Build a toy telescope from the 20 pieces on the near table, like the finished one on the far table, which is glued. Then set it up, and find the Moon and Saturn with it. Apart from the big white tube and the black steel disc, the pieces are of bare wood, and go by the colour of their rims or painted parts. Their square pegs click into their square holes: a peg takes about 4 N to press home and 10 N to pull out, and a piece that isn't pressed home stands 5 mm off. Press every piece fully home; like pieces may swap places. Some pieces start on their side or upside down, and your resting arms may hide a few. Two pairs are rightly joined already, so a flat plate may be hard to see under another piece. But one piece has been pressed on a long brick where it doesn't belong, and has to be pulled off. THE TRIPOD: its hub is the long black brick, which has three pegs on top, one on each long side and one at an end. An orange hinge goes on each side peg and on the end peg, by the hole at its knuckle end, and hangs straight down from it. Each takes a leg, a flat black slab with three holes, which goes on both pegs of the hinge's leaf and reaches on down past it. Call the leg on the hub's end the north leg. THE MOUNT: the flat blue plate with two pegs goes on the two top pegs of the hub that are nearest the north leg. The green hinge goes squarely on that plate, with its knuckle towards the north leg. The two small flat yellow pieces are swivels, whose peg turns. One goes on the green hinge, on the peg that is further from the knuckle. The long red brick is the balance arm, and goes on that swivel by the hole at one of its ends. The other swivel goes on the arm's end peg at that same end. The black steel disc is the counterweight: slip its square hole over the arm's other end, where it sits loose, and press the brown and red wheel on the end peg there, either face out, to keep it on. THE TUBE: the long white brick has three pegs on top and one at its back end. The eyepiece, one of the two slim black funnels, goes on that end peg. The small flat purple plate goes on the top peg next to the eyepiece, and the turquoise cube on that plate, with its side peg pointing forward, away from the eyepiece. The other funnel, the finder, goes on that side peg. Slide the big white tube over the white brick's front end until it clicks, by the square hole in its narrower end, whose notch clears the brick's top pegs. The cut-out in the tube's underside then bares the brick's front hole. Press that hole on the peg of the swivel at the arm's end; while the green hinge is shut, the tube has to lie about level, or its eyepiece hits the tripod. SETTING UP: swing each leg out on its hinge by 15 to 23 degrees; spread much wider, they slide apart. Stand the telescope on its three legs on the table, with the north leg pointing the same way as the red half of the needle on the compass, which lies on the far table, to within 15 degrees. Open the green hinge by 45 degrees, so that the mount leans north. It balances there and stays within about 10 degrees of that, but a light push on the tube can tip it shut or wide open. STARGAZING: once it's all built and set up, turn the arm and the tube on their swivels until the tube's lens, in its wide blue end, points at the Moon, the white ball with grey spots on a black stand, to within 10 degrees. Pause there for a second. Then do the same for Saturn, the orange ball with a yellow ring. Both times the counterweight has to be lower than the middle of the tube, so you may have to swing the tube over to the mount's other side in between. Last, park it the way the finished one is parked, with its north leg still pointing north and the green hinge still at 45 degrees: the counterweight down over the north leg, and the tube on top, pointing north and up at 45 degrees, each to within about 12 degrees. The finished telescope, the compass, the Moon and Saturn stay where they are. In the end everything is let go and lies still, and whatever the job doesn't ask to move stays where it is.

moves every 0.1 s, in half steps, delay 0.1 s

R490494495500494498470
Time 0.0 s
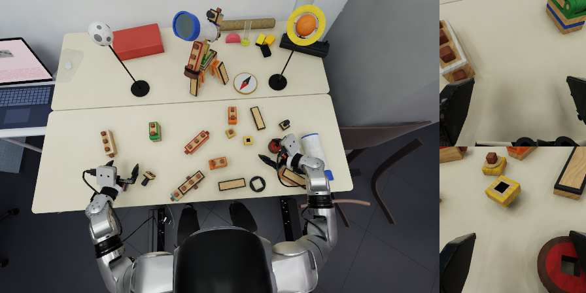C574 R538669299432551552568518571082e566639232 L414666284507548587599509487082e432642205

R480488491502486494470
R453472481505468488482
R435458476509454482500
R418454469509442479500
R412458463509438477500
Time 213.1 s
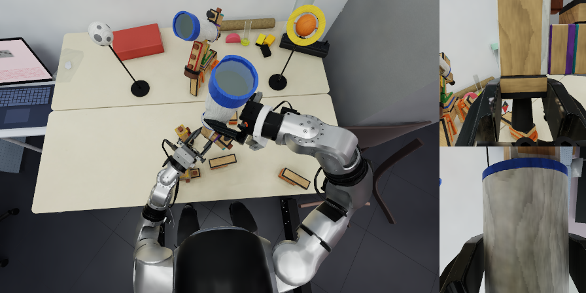C574 R493587298414528543455498411060e561597258 L490625300566478572575522438031e444651228

hold
hold
hold
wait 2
R500500496502502500490
R502500492504504500490
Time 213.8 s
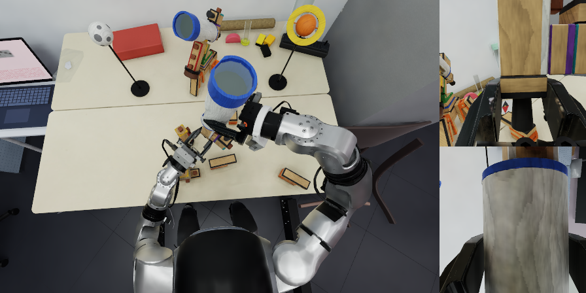C574 R493587298414529543455497411060e561597258 L490625300566478572576522438031e444651228

R503504490
R504504492
R500504500502494500490
R496502506504490500490
R496506504500502500490
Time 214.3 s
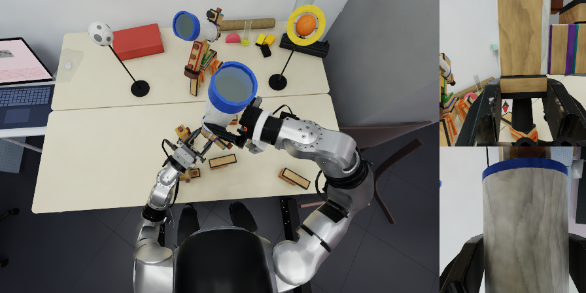C574 R493588297414528543455499411060e562598257 L490625301565478572576522438031e444651228

R498508498498516500490
R502510498498508500490
R504510500500492500490
R502506502500492500490
R500504502502500500490
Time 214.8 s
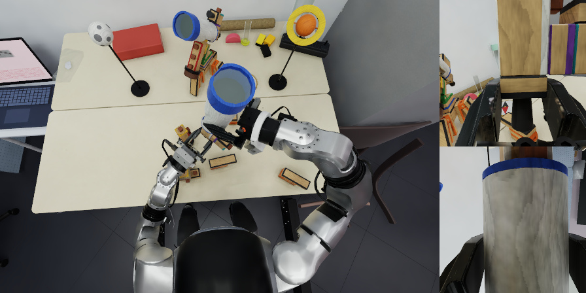C574 R492589297415529544454499411060e562599258 L490625300566477572575522438031e444651228

hold
hold
hold
hold
R498502502 L500498500
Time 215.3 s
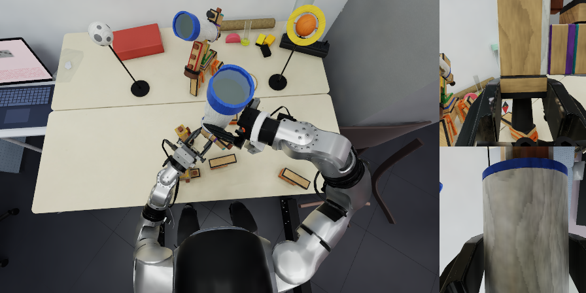C574 R492590297415529544454499411060e562599258 L490625300566477572575522438031e444651228

R498506502 L500496500
R500522502494500496490 L502478494506502496490
R502538500490500491490 L505460490514504495490
R504546500489500485490 L505454486516504493490
R504554500485500479490 L505448484521504491490
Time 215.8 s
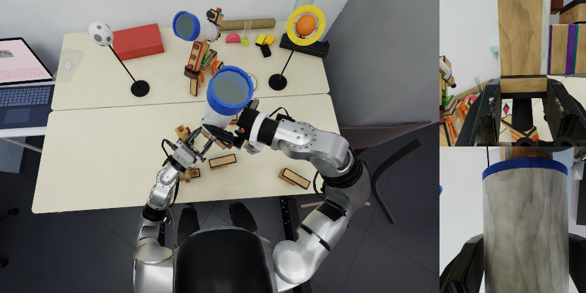C574 R492592297415530543454498411060e562600258 L491623300566476572575523438031e444651229

R506548500491500483490 L503454484516504493490
R506548500495502490490 L503454484516504493490
R506536500496502494490 L503464488510504495490
R502522502498502494490 L502472492508502496490
R502510504500502496490 L502482496504502496490
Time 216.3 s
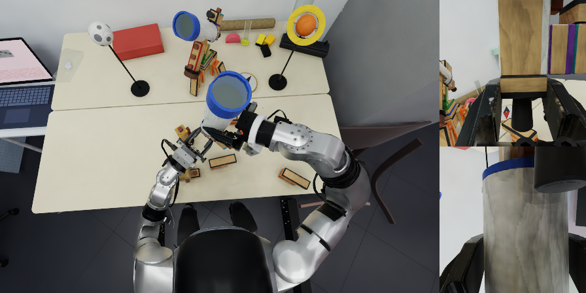C574 R492594297415530543454498411060e563601257 L491622300566476571575523439031e444651229

R502506504500502498490 L500488498502500498490
R502504504502500498490 L500494498500500498490
R500500504502500500490 L500500500496500500490
R500494504502502502490 L500506504494500502490
R500494504 L500506502
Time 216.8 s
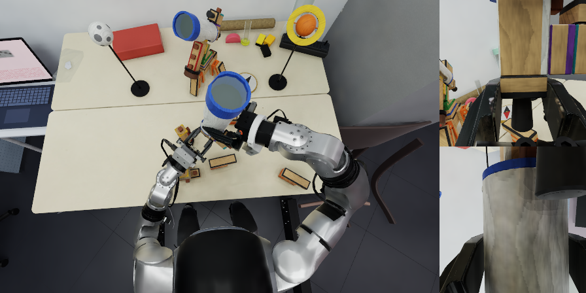C574 R492594297415530543454499411060e563601258 L491621300565476572576523439031e443650229

R500494502 L500506502
R500496500 L500504500
R500496500 L500504500
R500496500 L500504500
R500496500 L500504500
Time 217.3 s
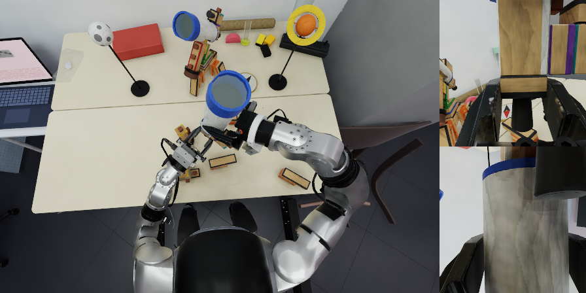C574 R492594298415530544453499411060e562601258 L491621300565477572576522439031e443650230

R500496500 L500504502
R500496500 L500504502
L500504502
L500504502
L500504502
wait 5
R498502500 L500498500
R498504504 L500496500
R500522502494500496490 L502478496506500496490
R502540502488500491490 L503460490514502495490
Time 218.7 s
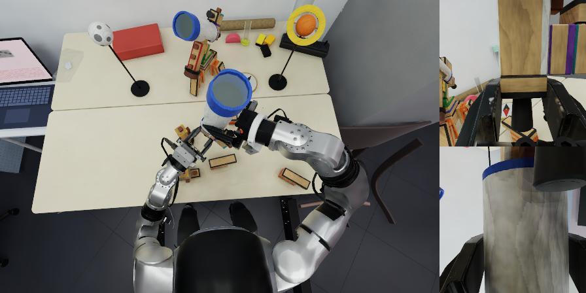C574 R492593298415529545453499412060e562601258 L491622301565478573576522439031e443650230

R502552500485500485490 L505450484518504493490
R504558498483500481490 L505444480523506491490
R504552498489500485490 L503448482519504491490
R504552498493500490490 L503444484518504493490
R504552500490500491490 L505444484518504493490
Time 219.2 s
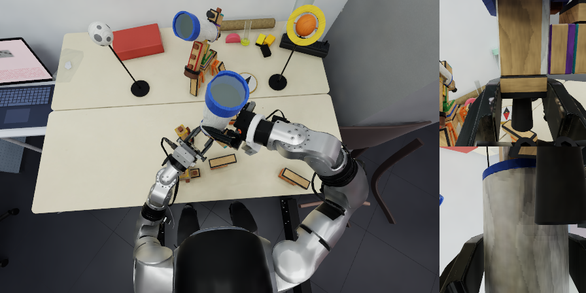C574 R491596298415531543453497412060e562601258 L491620300565476572576522438031e443650231

R504550502487500489490 L505442482518504493490
R504538502491500489490 L503452486514502495490
R500532500496500492490 L503462488510502495490
R500524500500502494490 L503470490508502496490
R500518500500502496490 L502476492508502496490
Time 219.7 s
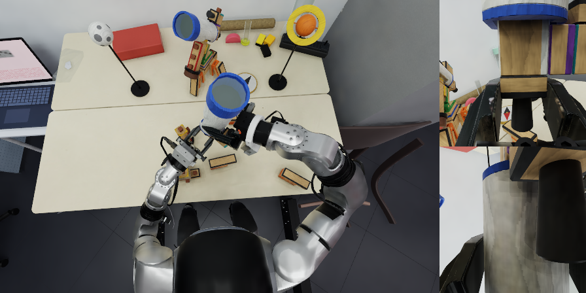C574 R491597298415530544453497412060e563602258 L491619300565478572576522439031e443650231

R502514500 L502480494506502496490
R502510502498500498490 L502484496504500496490
R500504502 L502490498502500498490
R498500500500498502490 L502496500
R500500500 L502498500500500500490
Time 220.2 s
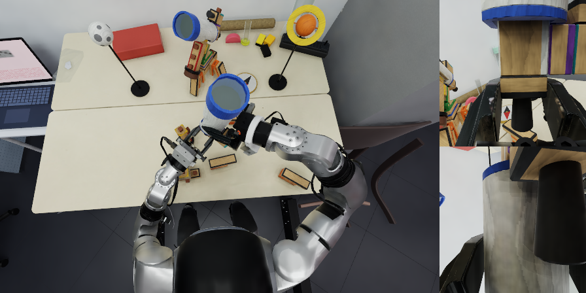C574 R491596298416529545453498412060e563603258 L491619300565478573576522439031e443649231

hold
hold
hold
hold
L500498498500500500517
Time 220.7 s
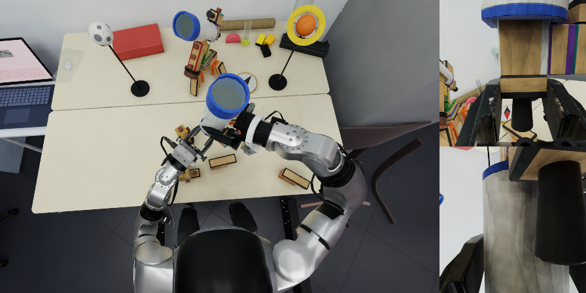C574 R491596298415529544453498412060e563603258 L491619300565478573576522439031e443649232

L500498498500500500517
L500498500502500500512
R502502504
hold
hold
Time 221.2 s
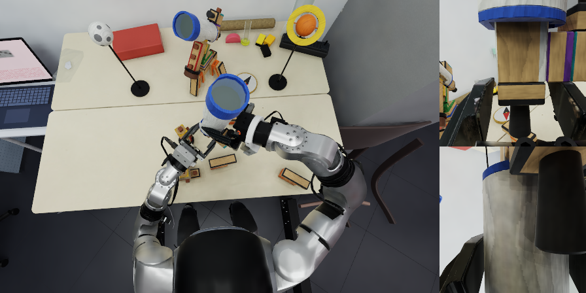C574 R491596298415529543454498411060e563603258 L492619300565478573576522439046e443649231

hold
L489504487
L477508475
L463508452498506502500
L458502437496510504500
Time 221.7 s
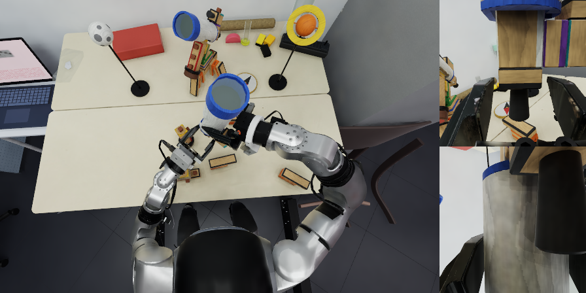C574 R491596298415529544454498411060e563603258 L489621298565480573576522438046e441649227

L454502429496512504500
R504504500498504502490 L456502427494518504505
R508510500494508504490 L456504429492522506505
R508508498492508506490 L460502436492522508500
R510506495489508509490 L461506446490520507500
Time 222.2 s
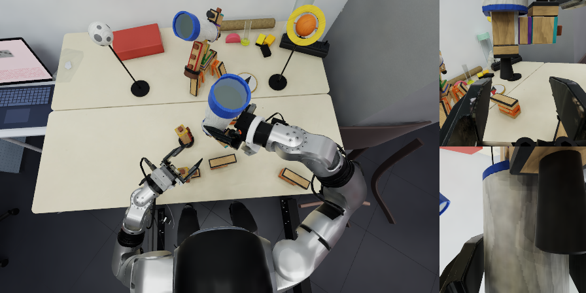C574 R492598299417530546450496413060e563604257 L479624283575489566566521428051e433644212

R514510495487512509490 L461512454490520507500
R518514495485514511490 L458520460488518507500
R516512495485514511490 L454524461488518507500
R518512495483514513490 L454530467487518509500
R518512495483514513490 L451534475487520509500
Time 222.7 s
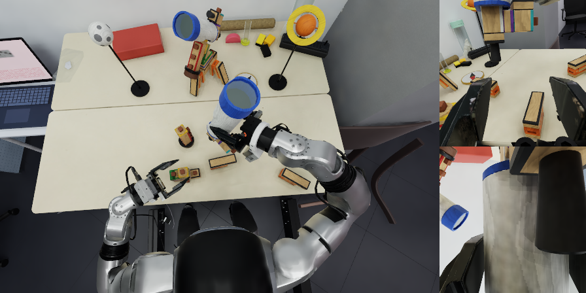C574 R496603299421531552441484421060e567606254 L472629273585500553552518417051e429638205

R520514495483516515490 L451540479485520509500
R520514495483516515490 L449544481483518509500
R522516495481518515490 L445552487483520511500
R522516497479520515490 L442560493481522513500
R518514497483516513490 L450558497483518511500
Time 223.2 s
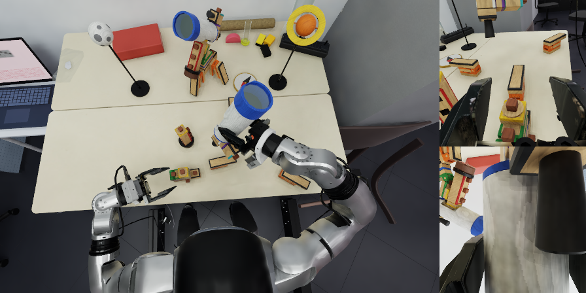C574 R502608300426532559433468433060e570609249 L462637269592511537535513407051e427636207

R516512497483514513490 L454562501481516511500e484484537
R518514497483516513490 L456562505483516511500e485484545
R520514497483516513490 L459562510483514509500
R518514497485516513490 L469556510486512505500
R516512497485514511490 L482548507488508505500
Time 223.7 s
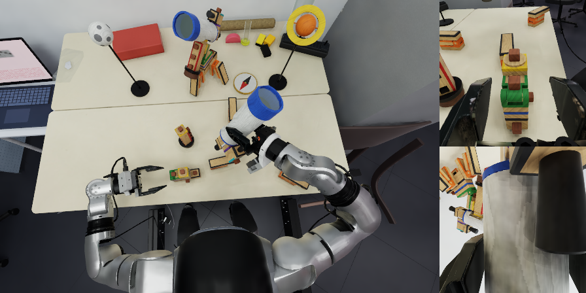C574 R507613300432535564428454448060e573610245 L454649271595522521520506402051e424634217

R516512497485514511490 L488542505490506503500
R516512497485514511490 L498532504492502500500
R516514497485512511490 L500522504494500502500
R512510497487510509490 L502514504
R512508497490510507490 L500506506
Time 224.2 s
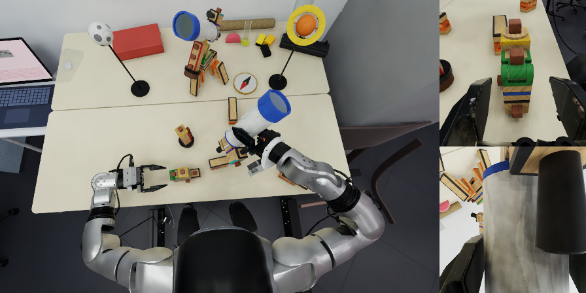C574 R511617300437538568426444463060e574611242 L454657272596526514514501401051e423631224

R518516497483514511490 L496504504
R526526498477520515490 L494502502
R526526498477522515490 L494500504e494484504
R522520497481520515490 L494500502e494482506
R520518497481518513490 L494498504
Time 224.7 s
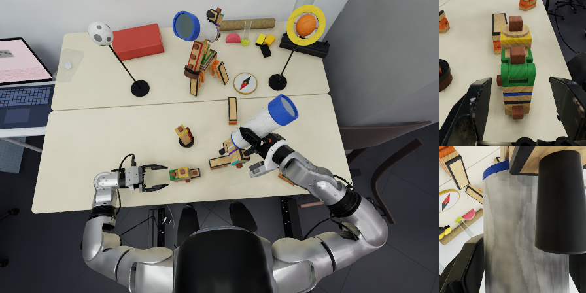C574 R517622300444543571427434482060e576612238 L454657272595527514514501401051e423631225

R522520497481518513490
R520518497483516513490 L496500502
R516516497485514511490 L496498502
R510512497487510509490
R504506496492506506490
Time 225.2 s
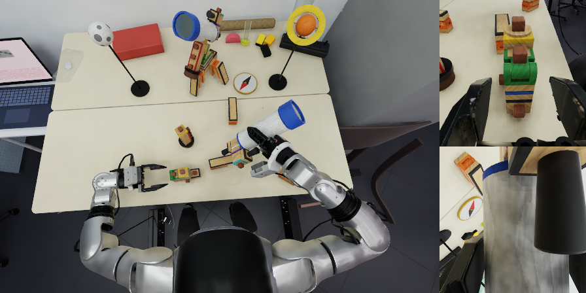C574 R522627300450548572431427500060e577613235 L454657272595526515516501401051e423629225

R504508496492506504490
R506510496492506506490 Le496486508
R508512494492506506490 Le496486508
R508512494490506507490
R504506496494504506490 L502504498
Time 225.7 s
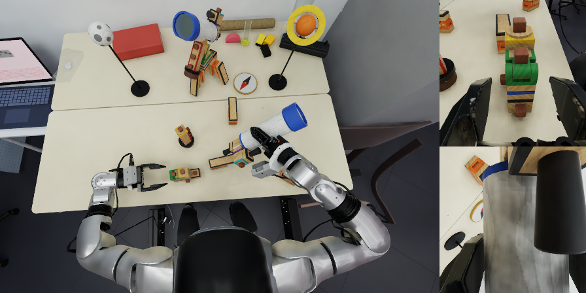C574 R524630300453551572434425509060e577613235 L453657272595526515515501401051e422628226

R500502496
hold
R496500496
R496500496
R496500496
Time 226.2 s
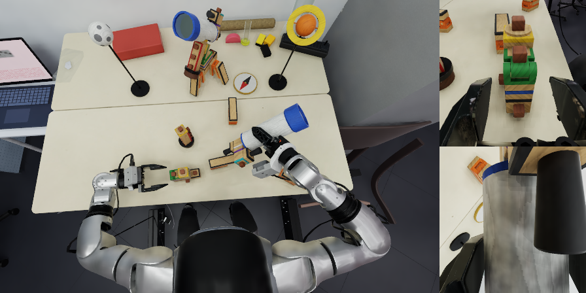C574 R525630300453551572436424512060e577613234 L454657272595526515515501401051e422628226

R496500496
hold
hold
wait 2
R508510500494506504490
R516518501488514507490
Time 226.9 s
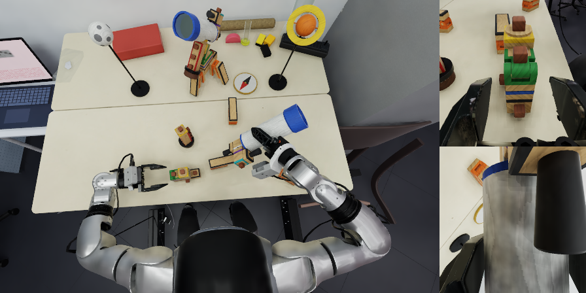C574 R524630300453552571436424512060e577613234 L454657272595526515516501401051e422628226

R524524501481520511490
R526524502481520511490
R526524502481520511490
R526524504481520513490
R526524504479520513490
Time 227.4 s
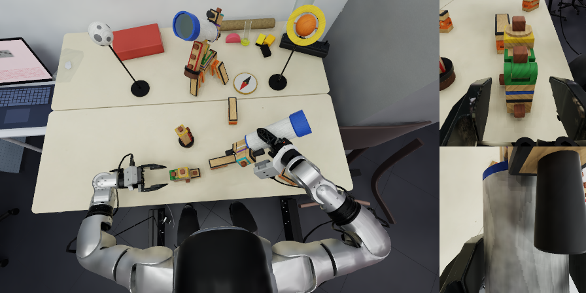C574 R529635300458558570444423530060e577614233 L454657272595526515516501401051e422628226

R526526502479520513490
R526526502479520511490
R526528500479520511490 Le498490506
R526526502479522511490 Le498488506
R526528500479522511490
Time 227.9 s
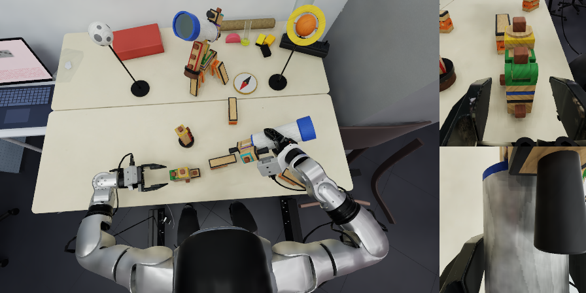C574 R534641300463565567456424549060e577615232 L453657273595526515515502401051e422627227

R526528502479520511490 L502504496
R526528500479520511490
R526530500479520513490
R524530497479520513490
R524530497479520511490
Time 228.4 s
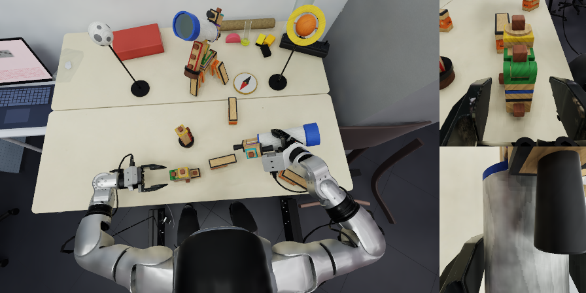C574 R540646300467571563472429565060e577617232 L453657272595526515516501401051e422626227

R524530499479518511490
R524530497477518511490
R524528499479518511490
R522526499479518511490
R522526499479518511490 Le498490508
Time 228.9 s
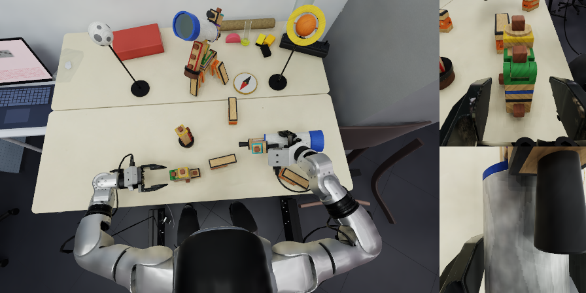C574 R546652300470577556488439578060e577619232 L454657272595526515516501401051e422626227

R520526499479518511490 Le498490508
R520526499479518511490
R520526499481518511490 L498504498
R520524499481516511490
R518524497481516511490
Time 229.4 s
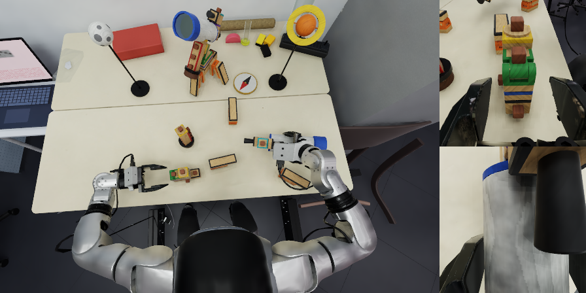C574 R551657300471582549505450587060e576621234 L454657272595526515515501401051e421625228

R518522499483516509490
R522528497479518511490
R526532500475522515490
R526534500473522514490
R526534498475522515490
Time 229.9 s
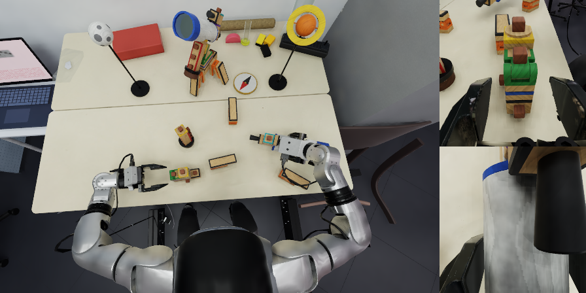C574 R556663300471586541522465591060e574623236 L454657272595526515516501401051e421625228

R522532495479518511490
R516528497483514509490
R508520498488508505490
R504518498492504506490
R502516498494502504490
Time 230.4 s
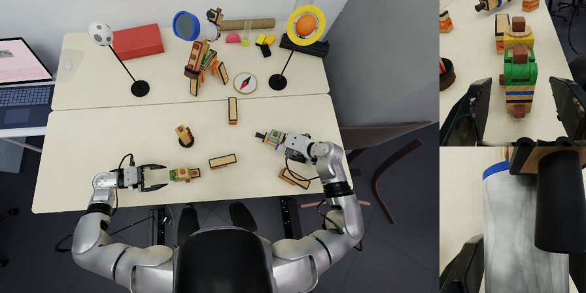C574 R560669299469589534537478590060e573625239 L454657272595526515516501401051e421625228

R500516500494500504490
R498512502496500502490 Le500492508
R498512502 Le500490508
R498512500498498500490
R498508502 L502504496
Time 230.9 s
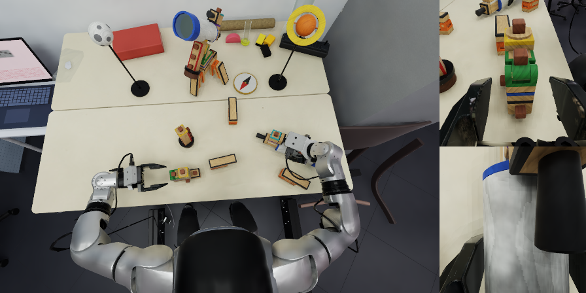C574 R561673299468589532540482590060e572626240 L454657272595526515515502401051e421624229

L500502500
hold
hold
R496502498
R496502498
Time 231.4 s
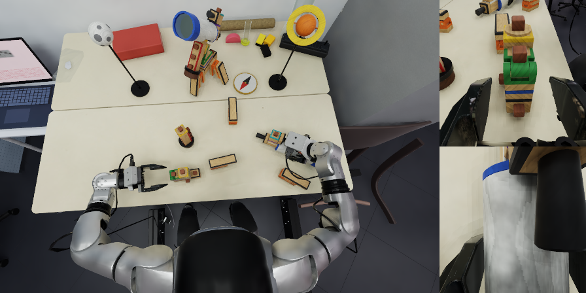C574 R561673299468589532539482590060e572626240 L454657272595526515516501401051e421624229

hold
hold
hold
hold
hold
R500502498498500500517
